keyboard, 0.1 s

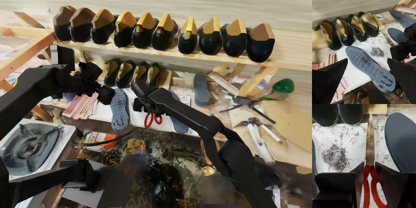R -12 550 385, 1 85 53, 99 6 -13, 19. L -213 407 381, 37 74 56, 84 0 -54, 86. Camera 591, -1 80 60, 100 1 0

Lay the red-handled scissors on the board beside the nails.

R> f2 x19 L> x1
